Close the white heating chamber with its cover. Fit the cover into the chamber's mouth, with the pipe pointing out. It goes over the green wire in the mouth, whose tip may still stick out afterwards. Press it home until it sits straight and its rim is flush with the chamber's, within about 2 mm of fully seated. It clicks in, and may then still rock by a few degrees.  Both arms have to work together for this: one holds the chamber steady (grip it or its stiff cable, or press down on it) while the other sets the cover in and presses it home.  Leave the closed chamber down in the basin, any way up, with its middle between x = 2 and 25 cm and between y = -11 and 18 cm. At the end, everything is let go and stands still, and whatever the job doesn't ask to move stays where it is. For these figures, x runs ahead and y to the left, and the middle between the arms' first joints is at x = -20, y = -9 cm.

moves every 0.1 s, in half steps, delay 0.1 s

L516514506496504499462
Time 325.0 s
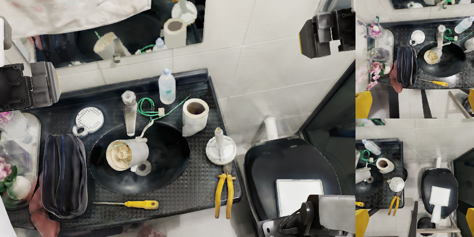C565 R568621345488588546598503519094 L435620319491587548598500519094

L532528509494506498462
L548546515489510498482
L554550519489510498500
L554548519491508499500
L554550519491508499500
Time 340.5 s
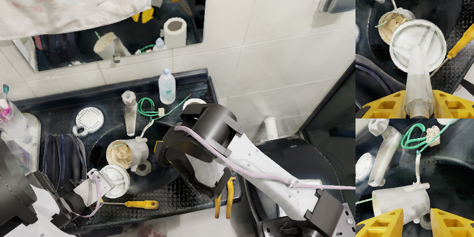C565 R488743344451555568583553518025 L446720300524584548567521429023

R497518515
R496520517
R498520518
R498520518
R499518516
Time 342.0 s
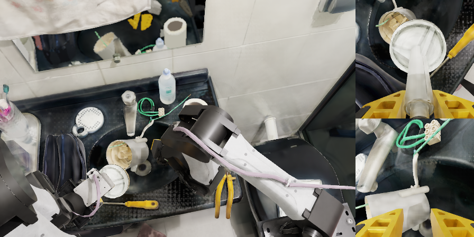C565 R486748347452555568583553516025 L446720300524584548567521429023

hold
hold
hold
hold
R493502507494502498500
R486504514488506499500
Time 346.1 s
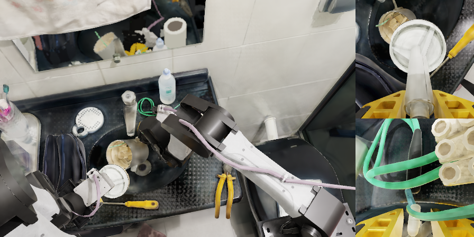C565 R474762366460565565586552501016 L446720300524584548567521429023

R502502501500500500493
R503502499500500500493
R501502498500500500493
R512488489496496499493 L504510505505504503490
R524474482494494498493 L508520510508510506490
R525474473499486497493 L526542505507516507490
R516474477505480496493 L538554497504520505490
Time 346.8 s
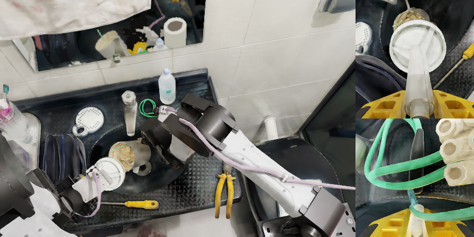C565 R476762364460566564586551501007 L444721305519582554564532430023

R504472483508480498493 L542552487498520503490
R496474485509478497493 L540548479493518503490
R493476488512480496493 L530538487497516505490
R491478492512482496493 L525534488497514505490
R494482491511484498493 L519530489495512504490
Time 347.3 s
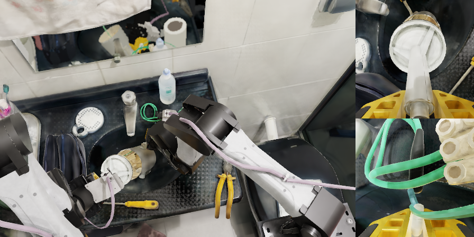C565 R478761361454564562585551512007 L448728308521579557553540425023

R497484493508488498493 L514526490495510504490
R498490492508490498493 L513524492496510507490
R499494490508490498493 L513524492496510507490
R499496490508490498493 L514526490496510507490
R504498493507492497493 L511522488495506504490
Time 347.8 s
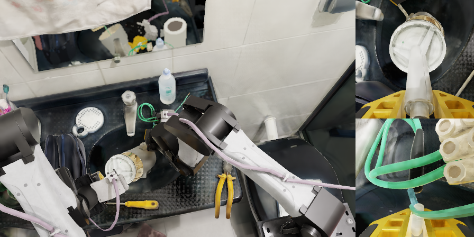C565 R477760360449560562584550520007 L450731310521579558547544423023

R507500493505494496493 L510518485493504503490
R507500493502496497493 L509514482493502500490
R507500493502496497493 L507512483493502500490
R507500493502496497493 L507512483493502500490
R506500494 L507512483493502500490
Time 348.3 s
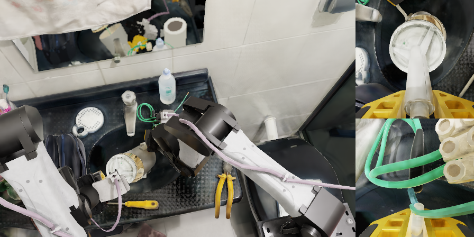C565 R477759360448559562584550522007 L450732311521579557545545422023

R505502496 L507510483493502500490
R505502496 L506508487
R502502497 L506504492
R502502497 L504502493
R504502498 L502500497
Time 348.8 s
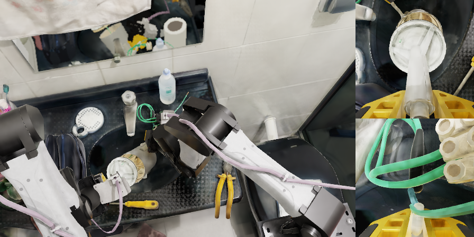C565 R477759360448559562583550523007 L451734309521581555544543421023

R504502498
R502502497
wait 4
L506504509
L515508517
L517512518
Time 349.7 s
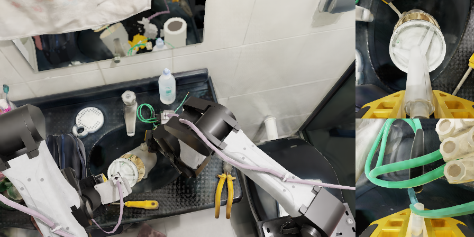C565 R477759360448559562583550523007 L452734309522581555542543420023

L513516516497496498490
L506518516497494498490
L502516516499494497490
L502518511499492497490
L502516511498494499490
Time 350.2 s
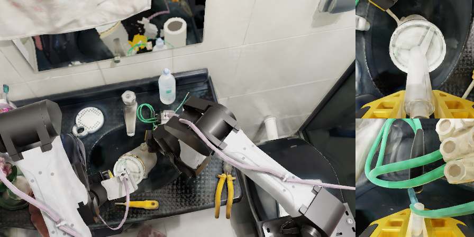C565 R477759360448559562584550523007 L455737312523581554541542419023

L504518512
L503518514
L502520511498494499490
L505518511
L506516513
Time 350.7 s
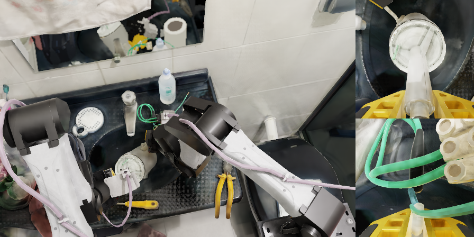C565 R477759360448559562584550523007 L455740315521582554542542419023

L505516511
L504512508
L503512507
L503514509
L503512509
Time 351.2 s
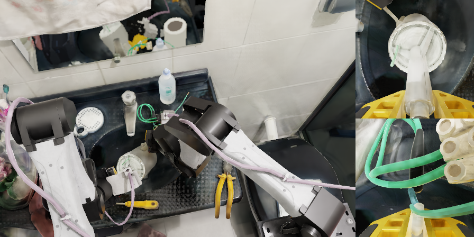C565 R477759360448559562584550524007 L456742316521582554542542420023

L505514511
L505514511
L503514509
L503512507
R497500498 L503512507
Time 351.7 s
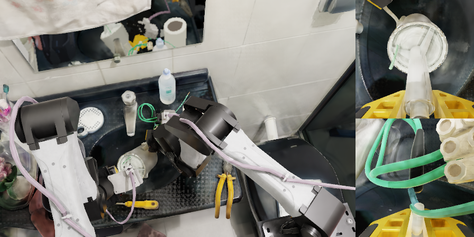C565 R478759360448559562584549523007 L457743317521581554543542420023

R497500498 L503512507
R497500498 L503512507
L503512507
L503512507
L503512507
L503512507
L503512507
L503512507
L503512507
L503512507
L501512506
L503512507501500498526
L503512507501500498526
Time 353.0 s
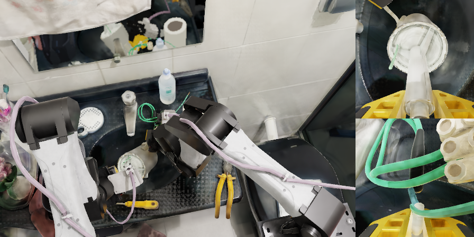C565 R478759360449559562584549523007 L457743317521581554543542420025

L502510504498500499520
hold
hold
hold
L493484488
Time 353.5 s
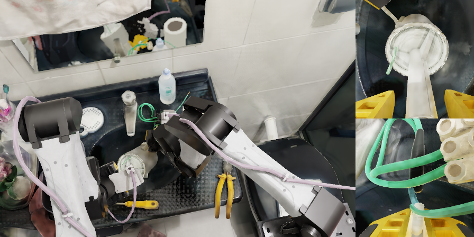C565 R478759360448559562584549523007 L457745318522581554543542420048

L488470478
L482444469
L476426465502500501500
L481440478
L484434487502502501500
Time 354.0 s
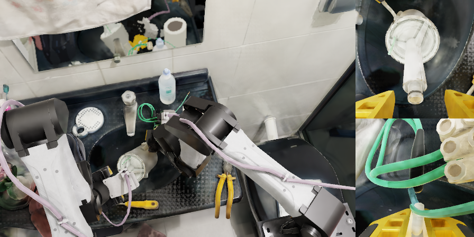C565 R478759360448559562584549523007 L454738312521583552546538420048

L486428486496498499500
L485416490497496501500
R497500501499504497493 L480416501501494503500
R497498501498508496493 L481426497498494503500
R496496502498510496493 L478432497498494503500
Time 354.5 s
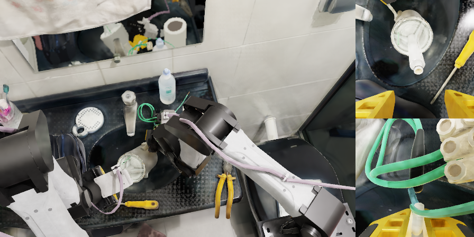C565 R477759360449559562584548523007 L453725307522587544549529418048

R498494503498510496493 L478448500501496506500
R497494505496514495493 L478458507503496507500
R498492506494518494493 L479464510503496507500
R498490506494520494493 L477466513503496507500
R498490506497518498493 L476472518506498506500
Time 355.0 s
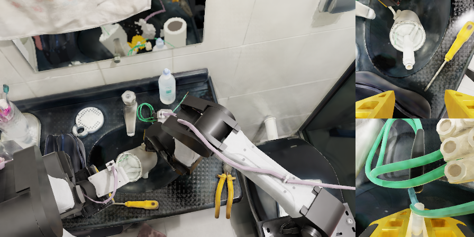C565 R477759360457565563589543517007 L453716304522589540552524418048

R494490508497520498493 L478480519507498507500
R493490510496522495493 L482488517506500506500
R491490511496524495493 L484490513506500506500
R491490511498526496493 L484490513506500506500
R491496511496530495493 L484490513506500506500
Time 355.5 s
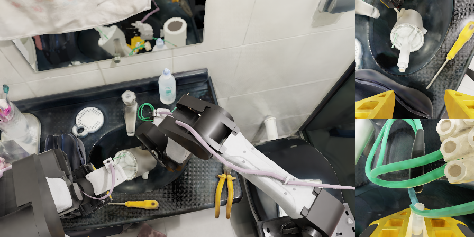C565 R477760361469571563594534507007 L451714305521589540553524419048

R491500511497534493493 L487492513504500505500
R489500509498530496493 L492494509
R492500509502528501493 L496498502
R494502508503522507493
R497502512505518511493
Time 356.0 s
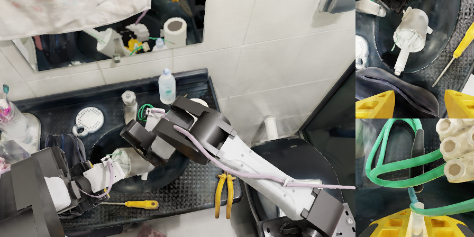C565 R476760360485577562597523495007 L450713306519589542552527419048

R497502512504516512493
R495502511504514512493
R495502511504514512493
R495502511505512511493
R497502508502510508493
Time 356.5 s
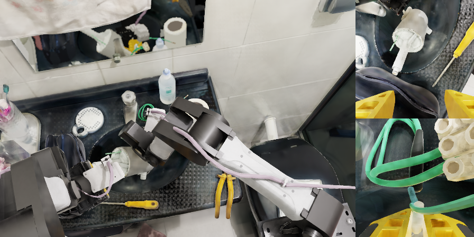C565 R475761361486576564597524492007 L450713306519589542552527419048

R498500506501506506493
R499498504
hold
hold
hold
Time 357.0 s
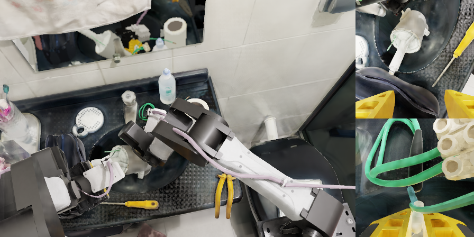C565 R475761361487575565596527488007 L450713306519589542552527419048

hold
R501498503500500500521
R501498503500500500521
R501498503500500500515
R501494506
R501494506
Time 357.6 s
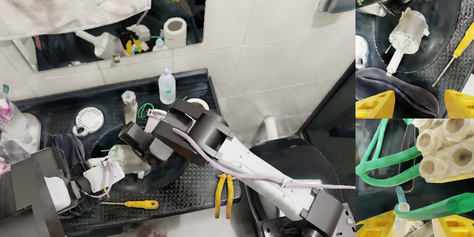C565 R475762361486576564595528488027 L450713306519589542552527419048

R501494506
R503482495
R504470483
R508450469
R502424461
R489388469507500504500
R484364477509502508500
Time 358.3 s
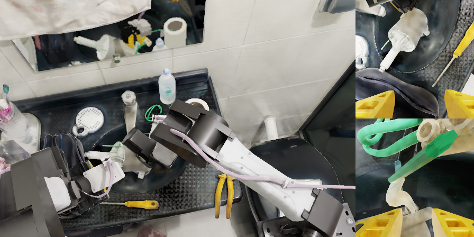C565 R479760354488578561597524489027 L450713306519589542552527419048

R486358486510504507500
R493362486508504506500
R496388488508504503500
R499412490506504502500
R502440497506504502500
